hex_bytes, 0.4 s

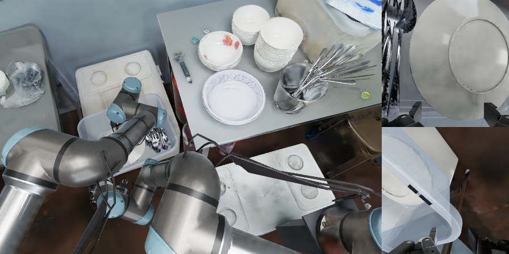R -394 1018 207, -50 75 44, -35 29 -89, 50. L -330 1127 480, -31 93 -20, -78 -37 -51, 88. Camera 756, 0 92 39, 100 0 0

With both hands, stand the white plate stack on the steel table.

80C7FE82A8008008006CA8097EB828800800800004
